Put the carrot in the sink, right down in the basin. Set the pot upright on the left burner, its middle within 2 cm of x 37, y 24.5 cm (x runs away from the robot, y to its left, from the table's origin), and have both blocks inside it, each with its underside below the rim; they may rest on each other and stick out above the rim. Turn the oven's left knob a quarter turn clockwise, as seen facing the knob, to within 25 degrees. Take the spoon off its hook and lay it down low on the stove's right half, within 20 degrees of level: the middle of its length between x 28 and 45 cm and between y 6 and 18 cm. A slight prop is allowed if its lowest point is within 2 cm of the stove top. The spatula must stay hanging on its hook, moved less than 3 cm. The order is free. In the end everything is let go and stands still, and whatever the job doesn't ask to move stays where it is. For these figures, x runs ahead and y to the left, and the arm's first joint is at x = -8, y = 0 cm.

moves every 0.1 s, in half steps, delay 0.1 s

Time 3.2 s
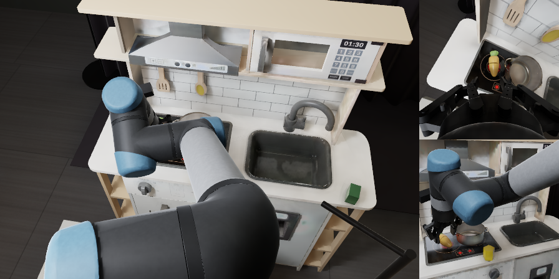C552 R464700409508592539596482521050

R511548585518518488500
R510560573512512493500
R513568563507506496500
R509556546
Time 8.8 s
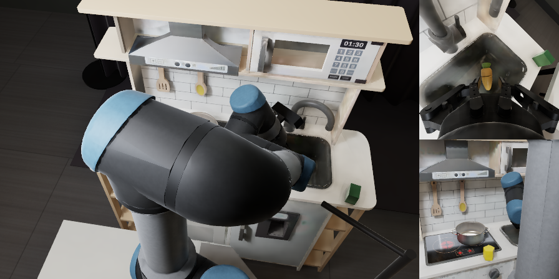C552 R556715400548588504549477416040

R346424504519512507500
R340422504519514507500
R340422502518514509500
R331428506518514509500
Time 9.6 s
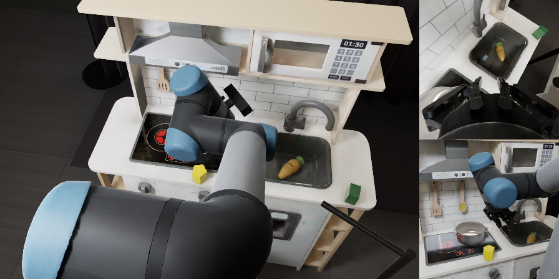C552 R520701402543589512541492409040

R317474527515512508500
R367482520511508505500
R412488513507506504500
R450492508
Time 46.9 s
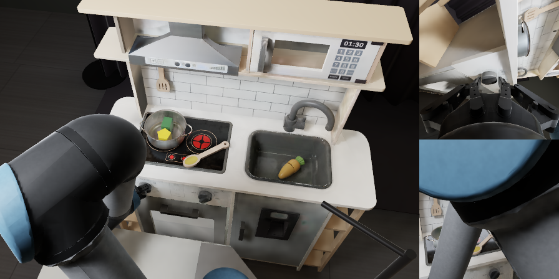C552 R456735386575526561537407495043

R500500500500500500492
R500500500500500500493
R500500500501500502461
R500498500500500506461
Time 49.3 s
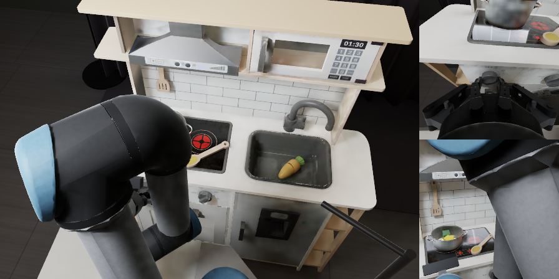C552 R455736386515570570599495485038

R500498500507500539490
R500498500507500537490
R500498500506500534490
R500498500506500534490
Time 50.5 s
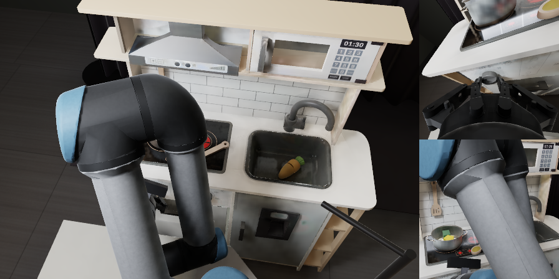C552 R454736386487565575593534486038

R500498498501500504518
R500498498501500502518
R500498498500500502518
hold
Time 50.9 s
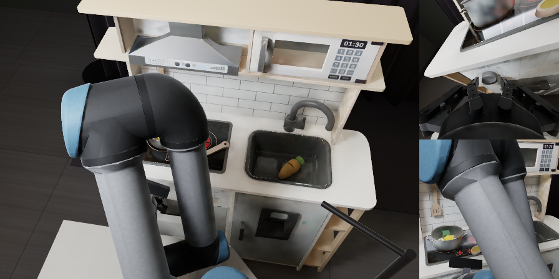C552 R455735386485565575592537486055

hold
hold
hold
hold
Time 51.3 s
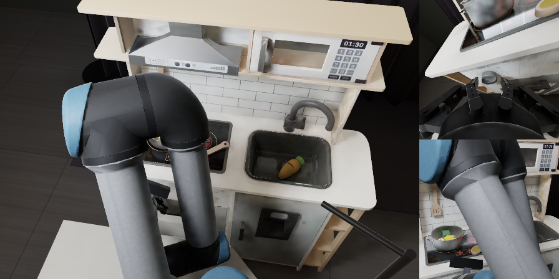C552 R455735386485565575592537486056

hold
R500490492499500487506
R501482482496500474506
R496462466493500453506
R491444454492500436506
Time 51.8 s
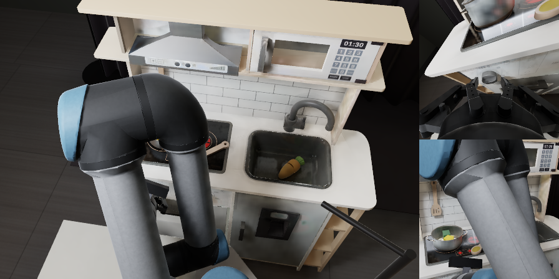C552 R455735385488566574593534485058

R475420452489500421525
R461400453487498412523
R455396459488498416523
R451396465489498421523
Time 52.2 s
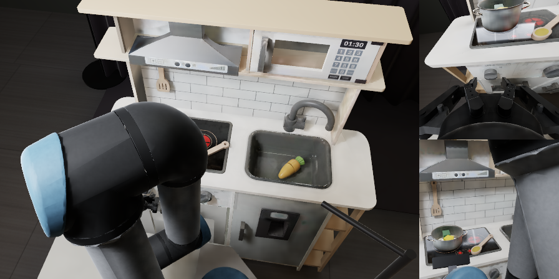C552 R452727380510571570599502484072

R459414473493498438513
R470434482497498456500
R480454489501498473500
R487474495502498486500
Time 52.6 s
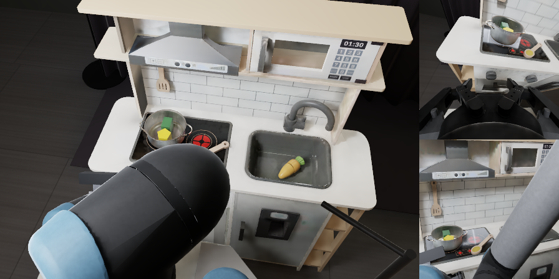C552 R449719377525569568597480485085

R492486498501498494500
R494492499
R496496501
R496498501
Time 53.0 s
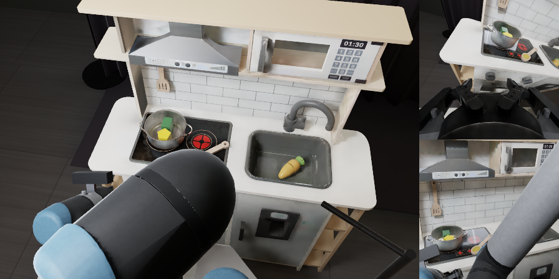C552 R448717376528568568596476485085

hold
hold
hold
hold
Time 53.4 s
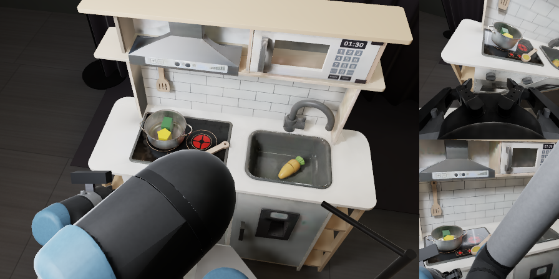C552 R447716377528567569596476485085

hold
hold
hold
hold
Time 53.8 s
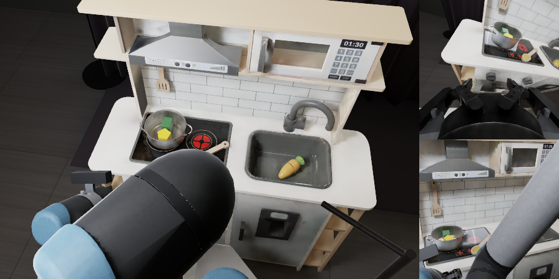C552 R447717377527567569596476485085

hold
hold
hold
hold
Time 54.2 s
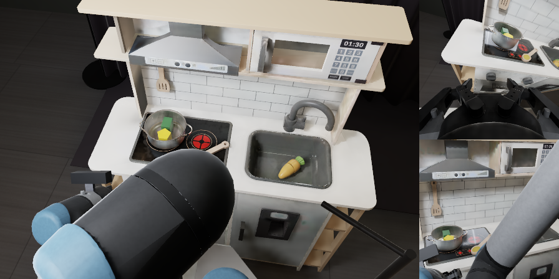C552 R447717377527567569596476486085

hold
hold
hold
hold
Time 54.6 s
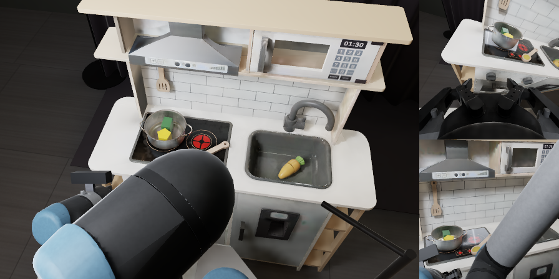C552 R447717377527567569596476486085

done
